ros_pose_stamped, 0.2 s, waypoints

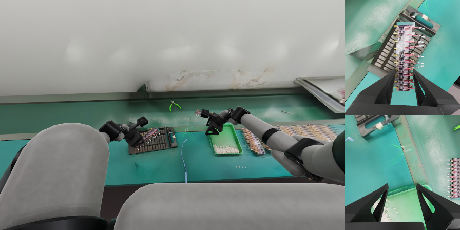R 571 -155 73, 12 44 -89, 96 -27 0, 67. L 486 225 87, 30 -36 -88, -77 -64 0, 42. Base. Camera 63 59 712, 70 -1 -72, 0 -100 1
right_pose: {position: {x: 0.5712, y: -0.1545, z: 0.0729}, orientation: {x: -0.774, y: -0.589, z: -0.187, w: 0.141}}
right_gripper: {position: 0.0668}
left_pose: {position: {x: 0.4862, y: 0.2247, z: 0.0873}, orientation: {x: 0.879, y: -0.410, z: 0.218, w: 0.104}}
left_gripper: {position: 0.0422}
base: {forward: 0.0000, left: 0.0000, turn_left: 0.000}

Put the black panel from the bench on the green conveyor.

right_pose: {position: {x: 0.5713, y: -0.1545, z: 0.0731}, orientation: {x: -0.774, y: -0.589, z: -0.188, w: 0.141}}
right_gripper: {position: 0.0677}
left_pose: {position: {x: 0.4865, y: 0.2245, z: 0.0877}, orientation: {x: 0.879, y: -0.410, z: 0.218, w: 0.104}}
left_gripper: {position: 0.0000}
base: {forward: 0.0089, left: -0.0036, turn_left: 0.000}
